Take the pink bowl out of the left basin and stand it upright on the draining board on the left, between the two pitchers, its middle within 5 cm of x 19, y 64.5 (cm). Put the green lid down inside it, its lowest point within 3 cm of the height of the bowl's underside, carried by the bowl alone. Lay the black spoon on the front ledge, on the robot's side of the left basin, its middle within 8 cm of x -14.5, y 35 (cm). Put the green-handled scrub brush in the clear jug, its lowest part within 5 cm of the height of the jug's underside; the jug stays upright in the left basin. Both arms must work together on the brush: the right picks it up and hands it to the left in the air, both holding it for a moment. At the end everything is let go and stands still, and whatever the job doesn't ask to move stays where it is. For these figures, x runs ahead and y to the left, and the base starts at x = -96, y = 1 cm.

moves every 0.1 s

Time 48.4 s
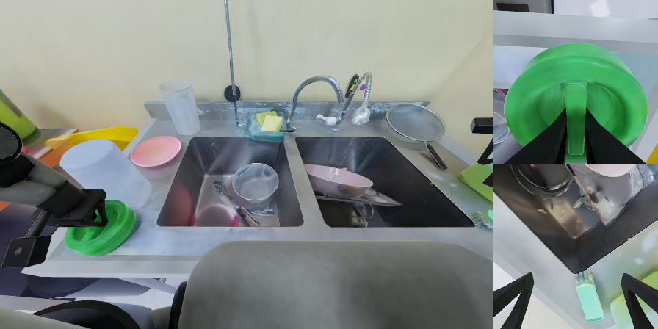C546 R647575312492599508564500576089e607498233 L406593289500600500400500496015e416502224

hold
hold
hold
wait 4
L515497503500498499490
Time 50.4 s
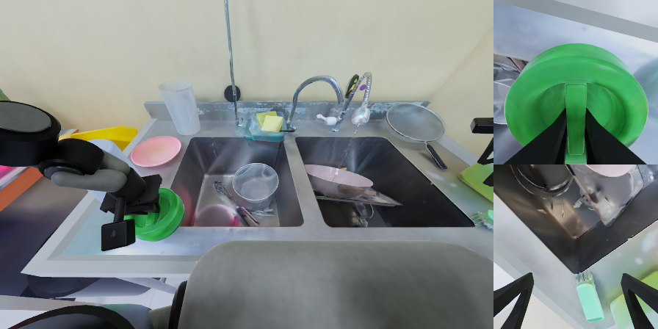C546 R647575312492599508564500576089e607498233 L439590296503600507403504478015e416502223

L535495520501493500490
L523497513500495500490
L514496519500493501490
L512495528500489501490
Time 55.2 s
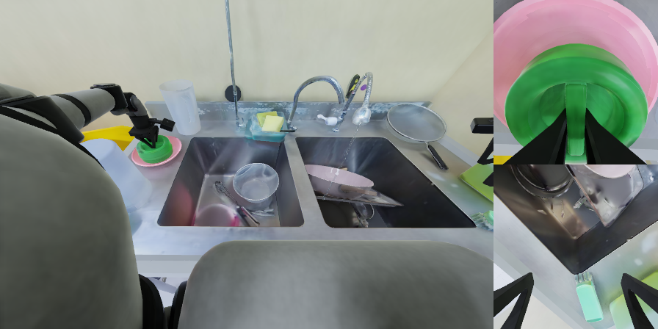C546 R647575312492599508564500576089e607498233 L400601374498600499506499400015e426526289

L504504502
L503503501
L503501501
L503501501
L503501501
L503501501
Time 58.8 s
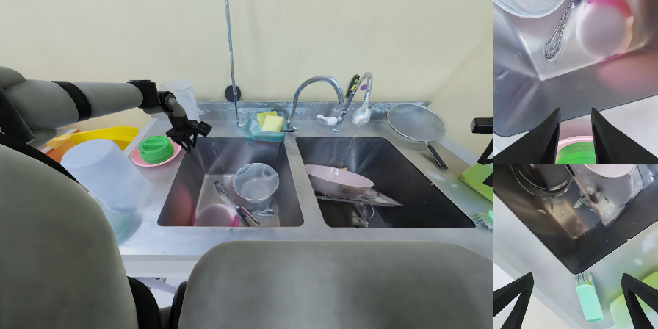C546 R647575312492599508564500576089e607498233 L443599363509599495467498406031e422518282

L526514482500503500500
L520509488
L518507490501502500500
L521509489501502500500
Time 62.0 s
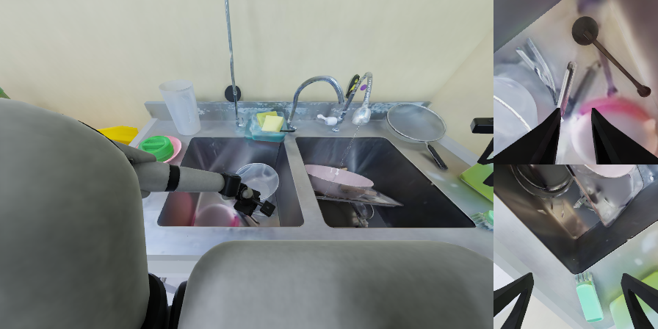C546 R647575312492599508564500576089e607498233 L501654327519598498447508416031e432549292

L500512498
L498514498500499499500
L500510498
L501507498
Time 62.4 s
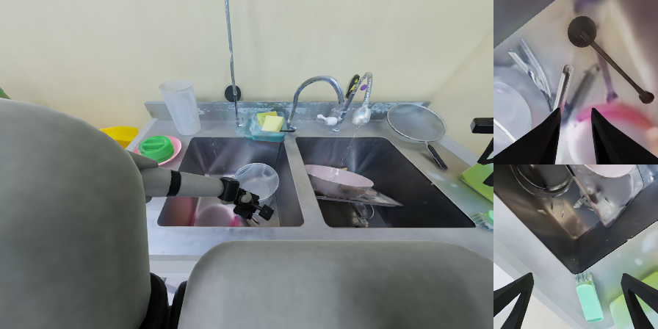C546 R647575312492599508564500576089e607498233 L500659325520598498448509415031e433552291

L500507499501500499500
L499507500
L499508499
L499506500
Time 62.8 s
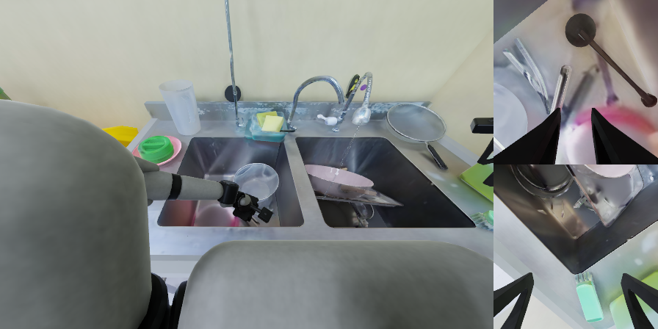C546 R647575312492599508564500576089e607498233 L500662325521598498448510415031e433554291

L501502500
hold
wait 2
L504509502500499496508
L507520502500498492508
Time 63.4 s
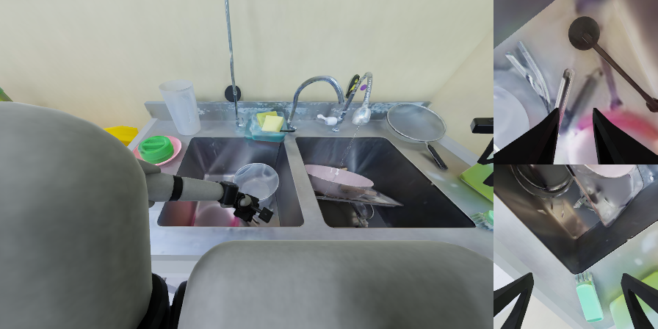C546 R647575312492599508564500576089e607498233 L501664326525597499449512415036e434556290

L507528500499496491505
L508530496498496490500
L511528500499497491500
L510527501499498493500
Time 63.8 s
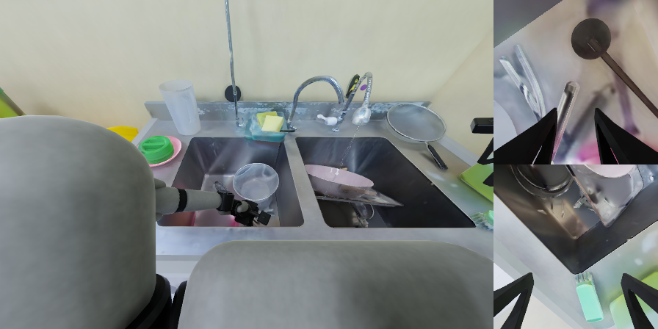C546 R647575312492599508564500576089e607498233 L504676326537593499455517412038e437566288

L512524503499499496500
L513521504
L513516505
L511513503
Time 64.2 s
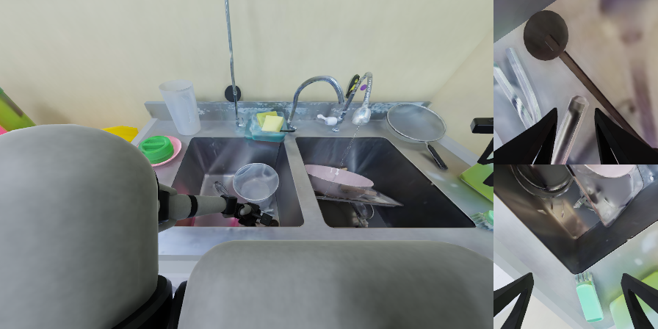C546 R647575312492599508564500576089e607498233 L508684328539592500456518412038e443573288

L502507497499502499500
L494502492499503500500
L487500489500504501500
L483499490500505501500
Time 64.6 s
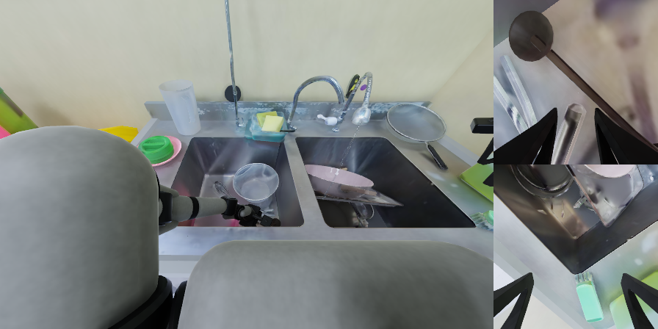C546 R647575312492599508564500576089e607498233 L508685326541591497453519414038e443574288

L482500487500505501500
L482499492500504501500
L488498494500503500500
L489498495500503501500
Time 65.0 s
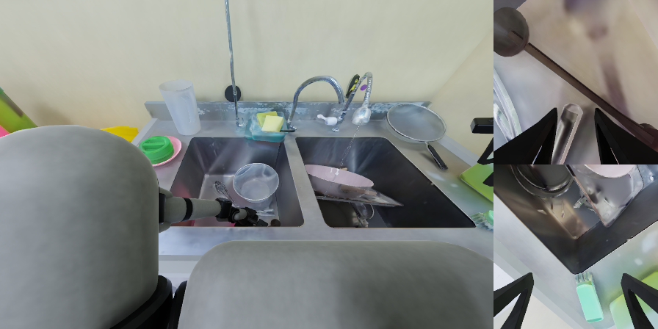C546 R647575312492599508564500576089e607498233 L503685322541591495449518416038e440573287

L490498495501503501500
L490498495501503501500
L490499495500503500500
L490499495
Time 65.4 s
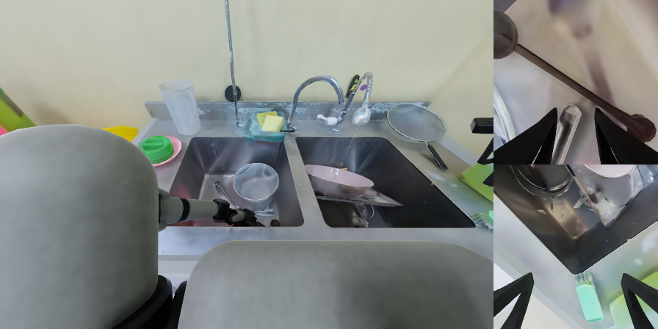C546 R647575312492599508564500576089e607498233 L502685320541591494445519418038e439572287

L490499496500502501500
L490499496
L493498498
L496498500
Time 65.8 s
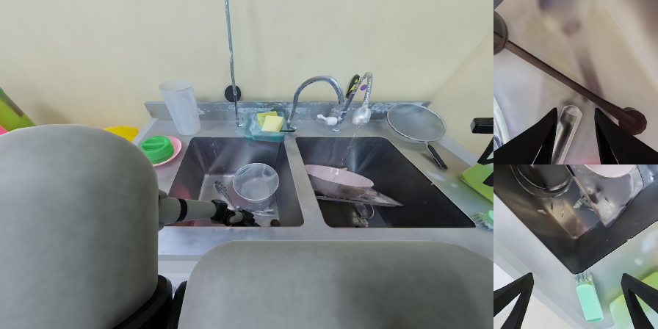C546 R647575312492599508564500576089e607498233 L500685319540591493444518419038e438571286

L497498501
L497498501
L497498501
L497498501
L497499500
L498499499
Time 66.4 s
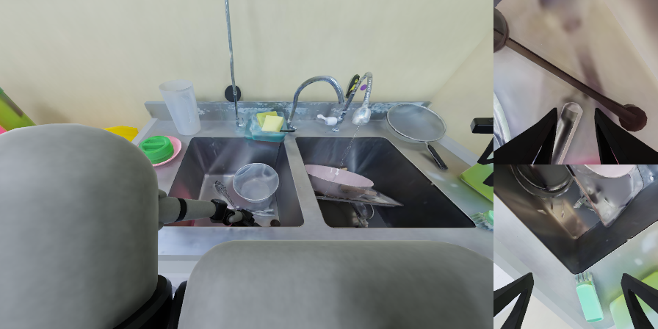C546 R647575312492599508564500576089e607498233 L499685319540592493444518419038e437571286

hold
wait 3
L499488501
L499478501
L500473503499496501500
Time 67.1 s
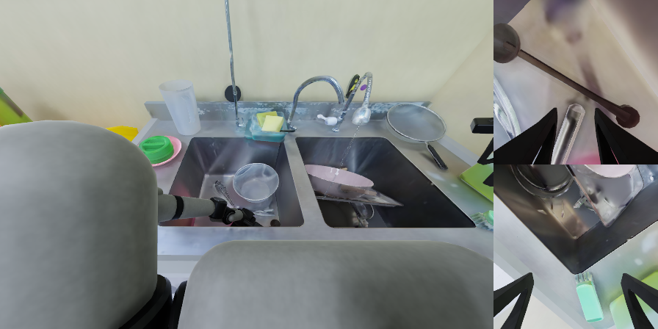C546 R647575312492599508564500576089e607498233 L500679319541591494444520420038e435568287

L498476505497492503500
L501488500493487505490
L504497500491484506490
L507501499490482506494
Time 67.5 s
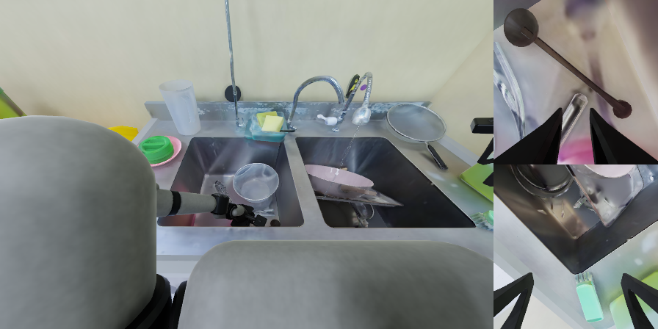C546 R647575312492599508564500576089e607498233 L499675320535593494459510409028e433564287

L509501497490482505500
L515499496490483504500
L515499496490483504500
L514500496490482504500
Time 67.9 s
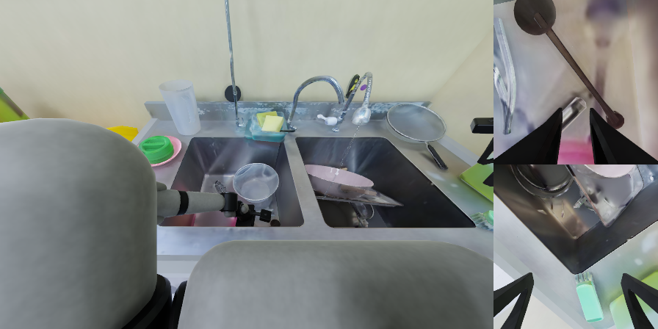C546 R647575312492599508564500576089e607498233 L501676321530595492483497402028e436567287

L514500496490482504500
L515500495490482504500
L515499497491483504500
L512499498495489502500
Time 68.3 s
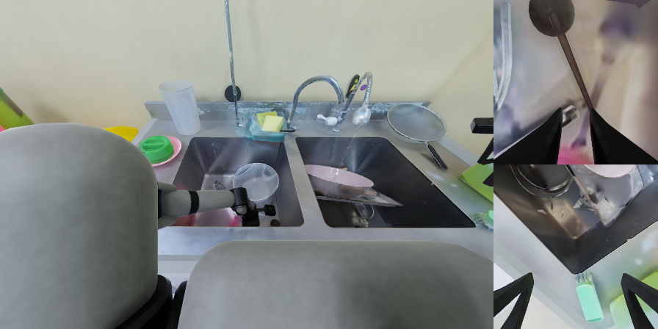C546 R647575312492599508564500576089e607498233 L505676320526596487506485401028e440571288

L511500498495489502500
L508501497492485503500
L510500498494489502500
L509501497495491502500
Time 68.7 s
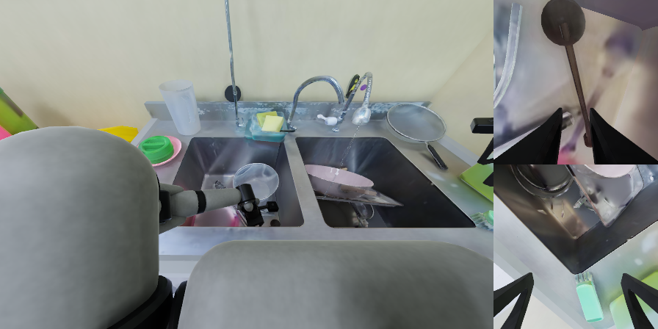C546 R647575312492599508564500576089e607498233 L508675320525596485521479405028e443574288

L507502497494489503500
L505501498496492502500
L505500497498497500500
L503500497
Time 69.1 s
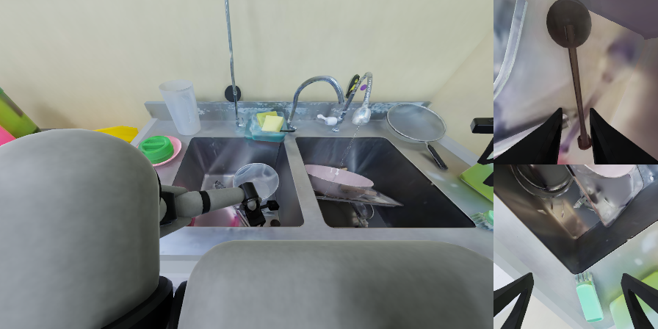C546 R647575312492599508564500576089e607498233 L509676320524596483529476407028e445576288

L502500498
L502500498
L502500498
L502500498
L502500498
L502500498
L502500498
L502500498
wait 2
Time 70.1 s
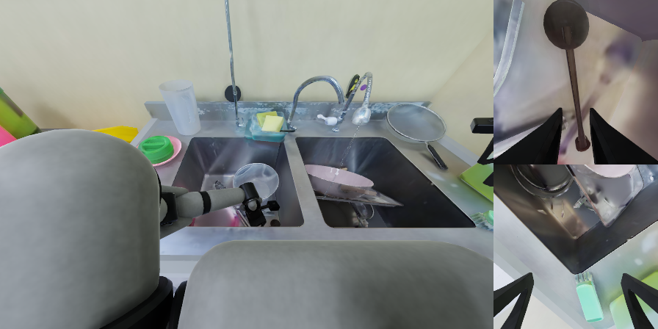C546 R647575312492599508564500576089e607498233 L509676320524595483530476408028e446577288

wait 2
L503507499500498500500
L506516499499496501500
L509520496499496501500
L512518496499497500500
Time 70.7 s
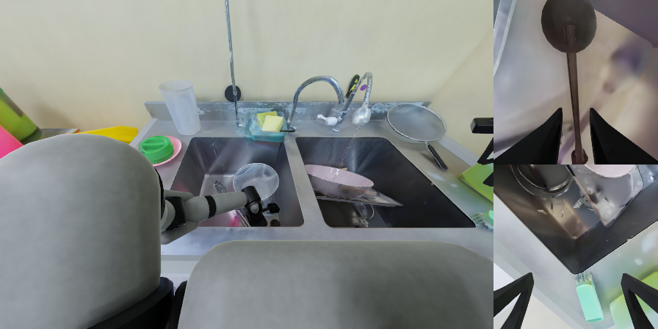C546 R647575312492599508564500576089e607498233 L511682318524595481535474410028e450580287

L510514499500498500500
L507511500500498500500
L505505501501499499473
L503500502501500499473
